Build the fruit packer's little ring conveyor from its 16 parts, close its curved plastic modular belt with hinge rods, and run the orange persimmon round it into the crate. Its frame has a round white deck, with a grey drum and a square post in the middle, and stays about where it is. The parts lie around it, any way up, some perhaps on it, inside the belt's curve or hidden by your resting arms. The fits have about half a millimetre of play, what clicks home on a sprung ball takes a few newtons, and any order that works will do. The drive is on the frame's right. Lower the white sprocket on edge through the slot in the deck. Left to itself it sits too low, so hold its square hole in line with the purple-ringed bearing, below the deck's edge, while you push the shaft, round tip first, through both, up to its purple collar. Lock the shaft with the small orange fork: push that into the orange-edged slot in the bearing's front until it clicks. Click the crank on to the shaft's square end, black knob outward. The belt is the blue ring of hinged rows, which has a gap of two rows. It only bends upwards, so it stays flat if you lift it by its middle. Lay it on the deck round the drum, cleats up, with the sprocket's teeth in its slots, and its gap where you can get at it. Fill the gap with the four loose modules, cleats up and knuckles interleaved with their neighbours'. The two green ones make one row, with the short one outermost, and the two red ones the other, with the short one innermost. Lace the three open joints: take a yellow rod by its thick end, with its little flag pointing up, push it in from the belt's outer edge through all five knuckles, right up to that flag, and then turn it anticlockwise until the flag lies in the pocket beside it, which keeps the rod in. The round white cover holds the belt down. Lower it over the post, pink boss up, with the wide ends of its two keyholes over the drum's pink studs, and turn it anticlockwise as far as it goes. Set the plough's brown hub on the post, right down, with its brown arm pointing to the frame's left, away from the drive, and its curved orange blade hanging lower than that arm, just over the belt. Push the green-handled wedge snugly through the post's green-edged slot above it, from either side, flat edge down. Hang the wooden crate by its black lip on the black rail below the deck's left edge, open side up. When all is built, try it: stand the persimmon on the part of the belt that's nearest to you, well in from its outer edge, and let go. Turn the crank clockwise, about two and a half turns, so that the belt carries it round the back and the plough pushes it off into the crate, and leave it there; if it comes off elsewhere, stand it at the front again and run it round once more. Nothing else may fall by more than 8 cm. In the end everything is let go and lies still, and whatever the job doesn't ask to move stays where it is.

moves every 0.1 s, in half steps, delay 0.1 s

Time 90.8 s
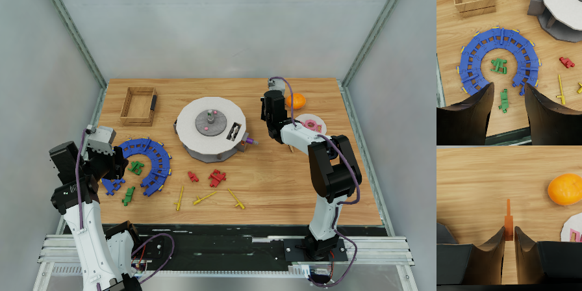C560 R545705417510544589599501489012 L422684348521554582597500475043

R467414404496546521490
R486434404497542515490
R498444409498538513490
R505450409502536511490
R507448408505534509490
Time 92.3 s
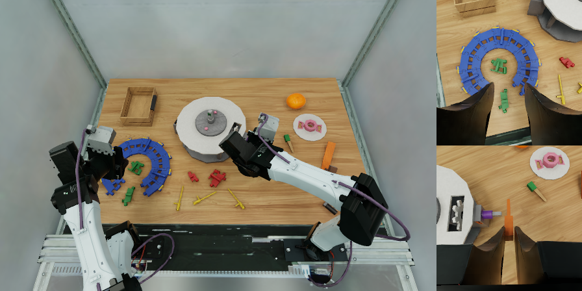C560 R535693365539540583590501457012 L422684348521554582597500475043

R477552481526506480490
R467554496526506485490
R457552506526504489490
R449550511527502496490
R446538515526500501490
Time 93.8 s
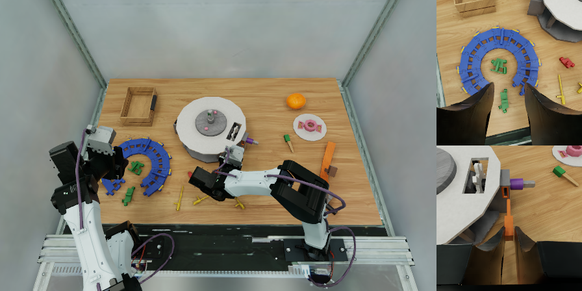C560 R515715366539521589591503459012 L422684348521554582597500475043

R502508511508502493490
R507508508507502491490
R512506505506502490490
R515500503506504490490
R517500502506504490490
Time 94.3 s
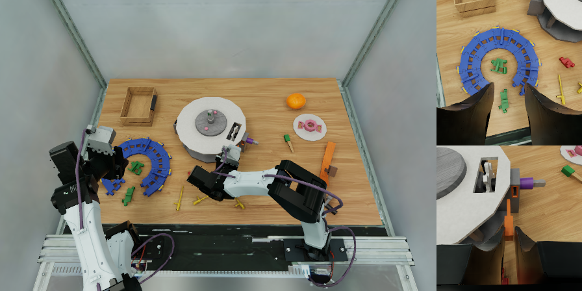C560 R512716367538520590592504461012 L422684348521554582597500475043

R517498502506504490490
R517500502504504491490
R516500500504504491490
R516500500504504491490
R516500500504504491490
R518500499504504491490
R516500500504504491490
R516500500504504491490
R516500500504504491490
R516500500504504491490
R516498500504504491490
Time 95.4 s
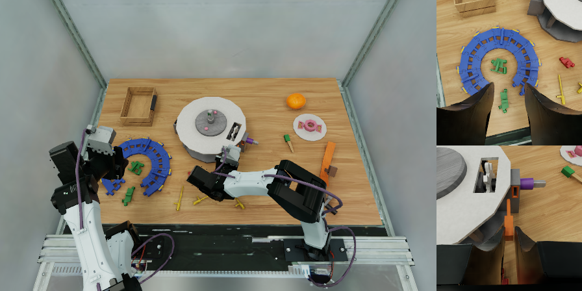C560 R513716367538519590592503460012 L422684348521554582597500475043

R516500500503504494490
R513500499503502494490
R512500500
R510500501
R510500501
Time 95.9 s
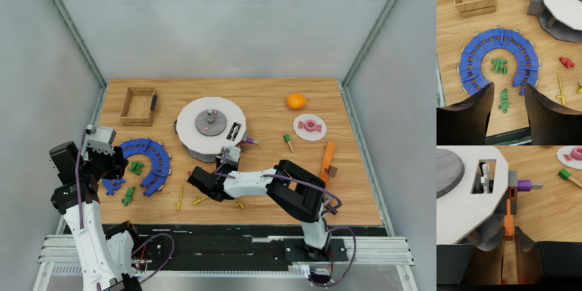C560 R514716367539518590592501460012 L422684348521554582597500475043

R507498500
R509498499
R509498499
R509500499
R509498499
R509500499
R507498500
R507500500
R507498500
R507498500
R507498500
R507498500
R507500500
R507500500
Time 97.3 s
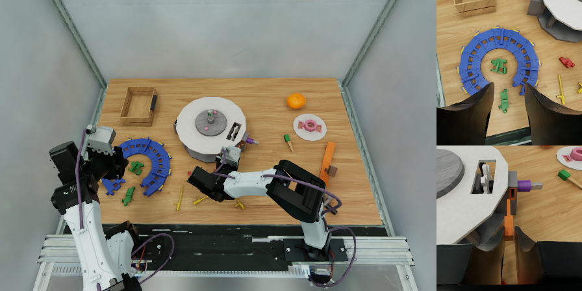C560 R514716367539517590592501460012 L422684348521554582597500475043

R507500500
R507500500
R505500501
R505500501
R504498502
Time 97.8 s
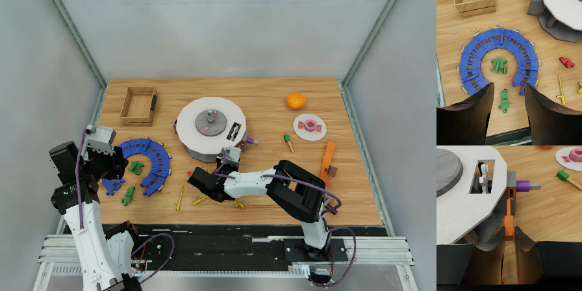C560 R514716367540517590592500460012 L422684348521554582597500475043

R505498501
R506498503501502502490
R512500509501506502490
R514500513502506503490
R512500512501506502490
R504500507
hold
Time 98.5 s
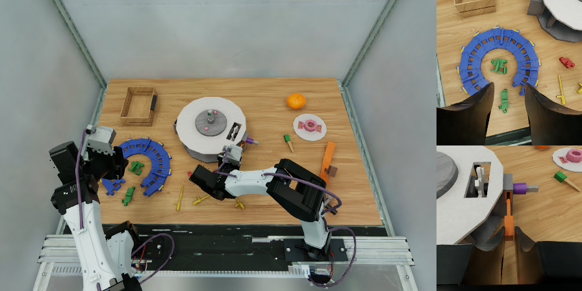C560 R516716368542517589591500458012 L422684348521554582597500475043

R498498504
R498496504
R496494505
R496494505
R496494505
R496494505
R496494505
R496494505
R498496504
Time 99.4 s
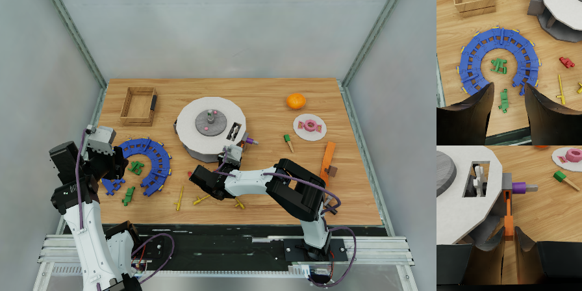C560 R516716368542517589591500458012 L422684348521554582597500475043

hold
hold
hold
hold
hold
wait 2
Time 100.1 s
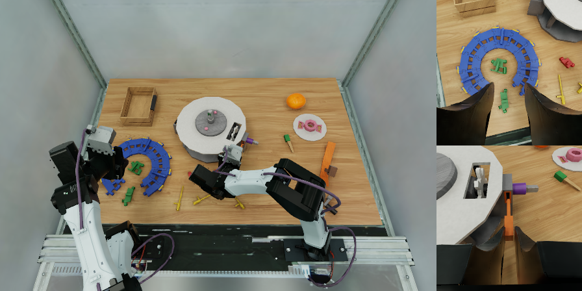C560 R516716369542517589590501457012 L422684348521554582597500475043

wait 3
R501500506
R504500511
R504498511
R504500507
R503504501
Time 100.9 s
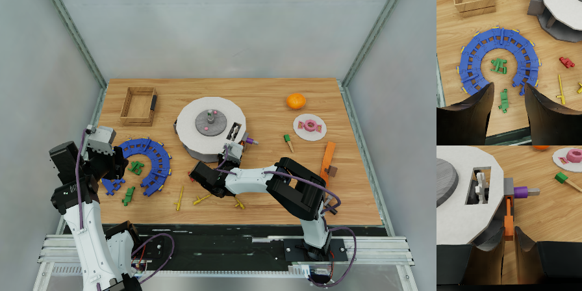C560 R516715371543516589590503456012 L422684348521554582597500475043

R504504495
R506506494
R506506494
R506506494
R506506494
R508506493
R508506493
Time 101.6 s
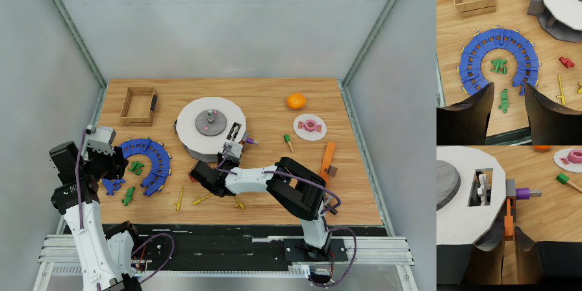C560 R516715371543516589590503456012 L422684348521554582597500475043

R506504494
R502502496
R502502496
hold
hold
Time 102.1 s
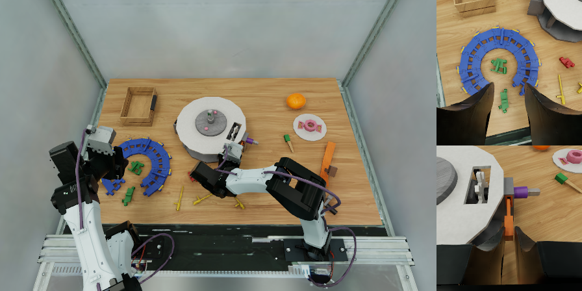C560 R516716371543516589590501457012 L422684348521554582597500475043

hold
hold
R499496498
R497494499
R497494499
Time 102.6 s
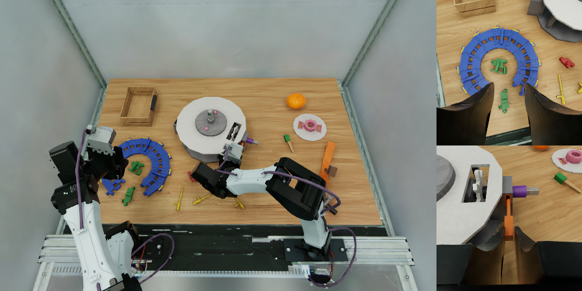C560 R517717371543516589590500457012 L422684348521554582597500475043

R497494499
R497494499
R497494499
R497494499
R497496499
R497496499
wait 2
R500500504
R502500511
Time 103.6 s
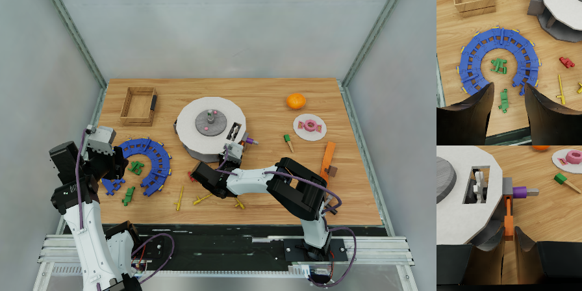C560 R517716371543516589590501457012 L422684348521554582597500475043

R505500516
R505498520
R502498520
R502500515
R502498511
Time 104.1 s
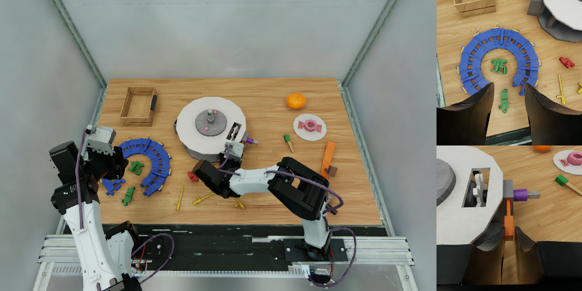C560 R517716373542516589590501457012 L422684348521554582597500475043

R501498506
R500498504
R500498504
R500500504
R500500504
R500500504
R500498504
R500498504
R500500504
hold
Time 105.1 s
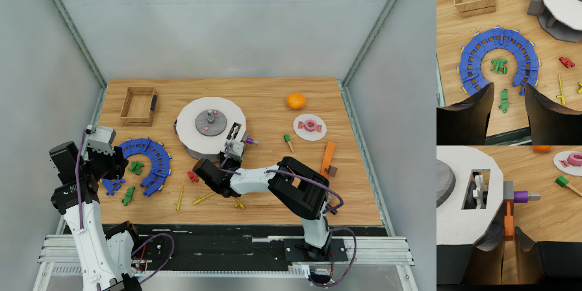C560 R518716373542516589590500457012 L422684348521554581597500475043

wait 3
R501498506
R502498508
R504500511
R504498514
R505498516
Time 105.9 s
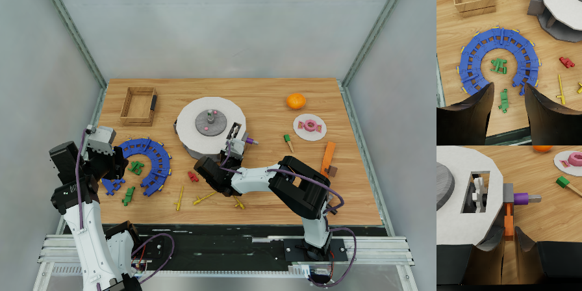C560 R518716375542516589590501457012 L422684348521554581597500475043

R505498516
R506498518
R505498516
R505498516
R506498518
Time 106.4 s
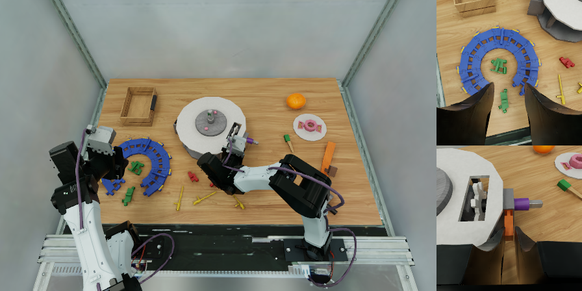C560 R519716377542516589590500457012 L422684348521554581597500475043

R507498519
R505498516
R502498511
R502498511
R502498511
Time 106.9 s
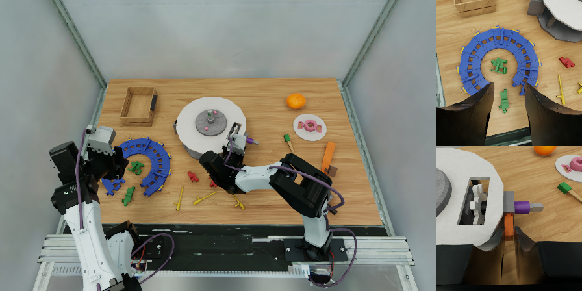C560 R520716378541516589591499458012 L422684348521554581597500475043

R502498511503502505490
R502498511503502505490
R502498511503502505490
R502498511503502505490
R500498504502502503514
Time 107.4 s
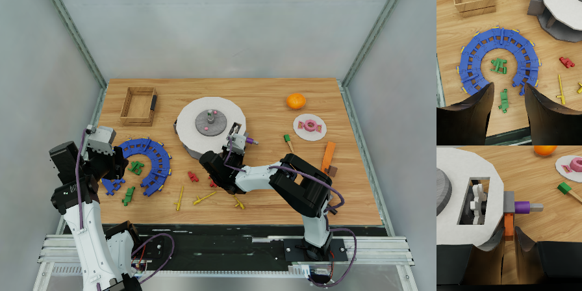C560 R520716378541516590591499458012 L422684348521554581597500475043

R500500500501500502507
R500500500501500502506
hold
hold
hold
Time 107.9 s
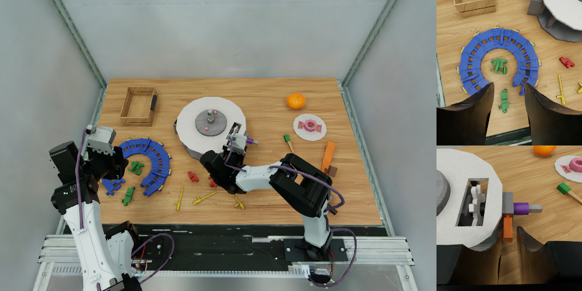C560 R520716379542516589591499458019 L422684348521554581597500475043

hold
R494502494
R491502489
R482506464
R477510444
R501506430492492498500
R532498432486486496500
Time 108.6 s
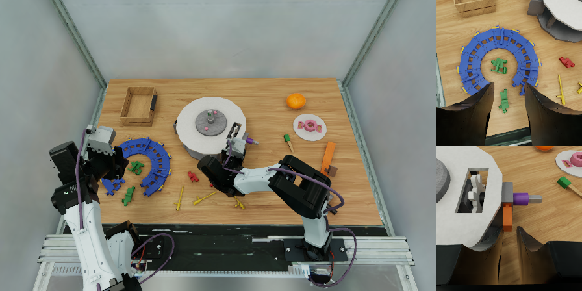C560 R517718372539518590592498461019 L422684348521554581597500475043

R558496448485486495500
R568502458480480493500
R561510466474474492500
R557516471473472490500
R555512470473470493500
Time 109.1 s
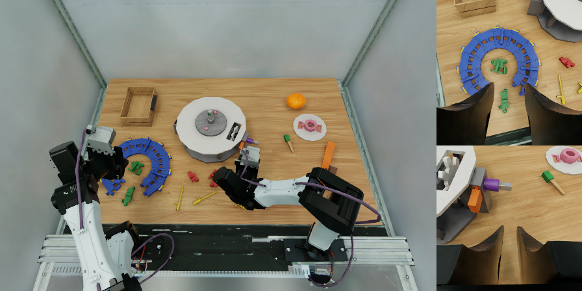C560 R533717362530527591595492471019 L422684348521554581597500475043

R552510470473466493500
R549514469472466491500
R553516467471464489500
R553518464468462489500
R552526463468464484500
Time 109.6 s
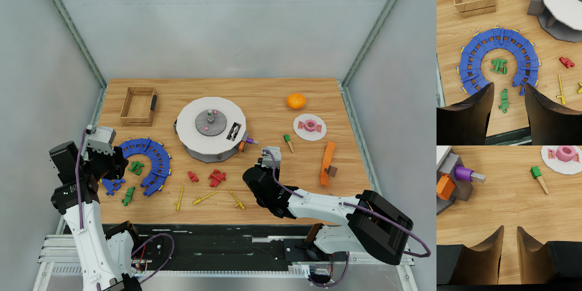C560 R545715357516537592599490487019 L422684348521554581597500475043

R556530458465462483500
R558534452461458481500
R557538451461460481500
R558538448461458481500
R553542444457454479500
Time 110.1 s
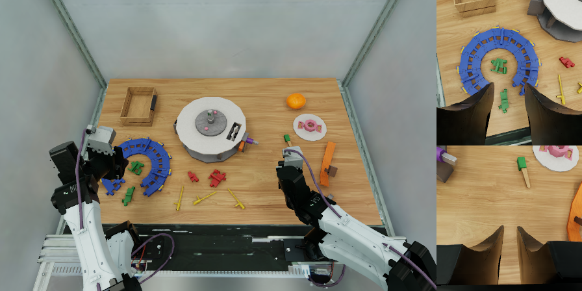C560 R560713351505546589599486502019 L422684348521554581597500475043

R548546444457454481500
R546542440456452484500
R544540440455448487500
R536530447459448489500
R531514450462444494500
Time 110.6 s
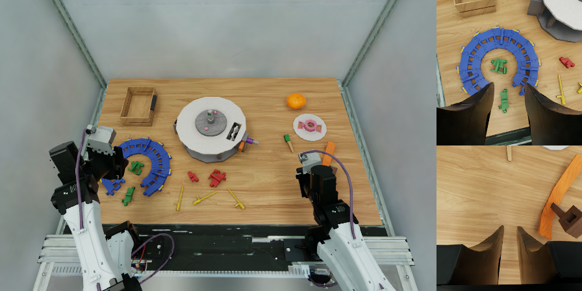C560 R578719342502563577596477516019 L422684348521554581597500475043

R526498457467440499500
R522494462472442500500
R524496463473442502500
R518496467477442504500
R519492473480446505500
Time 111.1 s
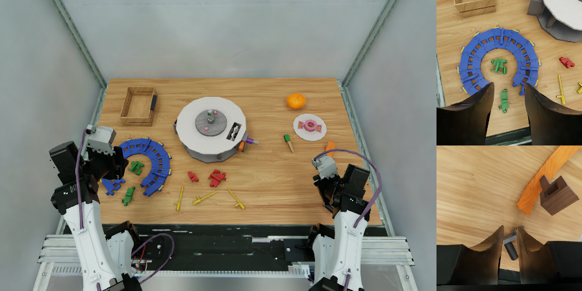C560 R591720333493578562590478538019 L422684348521554581597500475043

R510490482488456507500
R500498488492460507540
R496502493495466507540
R498504497496474509537
R498502501497480511510
